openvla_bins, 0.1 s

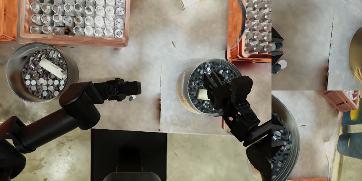R 267 -49 699, -22 -72 66, 97 -25 4, 23. L -30 -8 839, 47 -6 88, 9 100 2, 17. Camera 867, 4 2 -100

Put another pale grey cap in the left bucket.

117 130 117 135 127 121 52 118 127 115 129 133 118 29
